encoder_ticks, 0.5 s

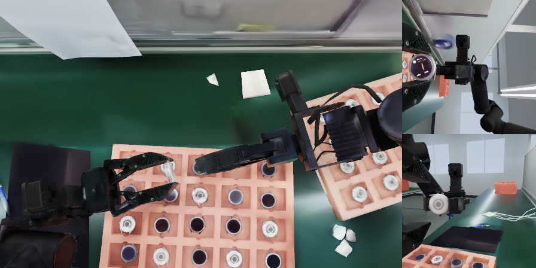R joints -16 -42 37 -92 -94 68 26, 241 -11 296, -20 95 -23, 5 -22 -97, 60. L joints 13 21 -20 -68 31 -49 -74, 234 54 275, 22 -96 15, -97 -22 1, 41. Camera 179 5 785, 24 -2 -97, -2 -100 2
1864,1571,2465,997,977,2824,2347,60,2201,2288,1826,1272,2400,1495,1204,41

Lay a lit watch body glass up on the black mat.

1889,1549,2461,954,1014,2776,2374,61,2300,2436,1887,1112,2313,1648,1362,30
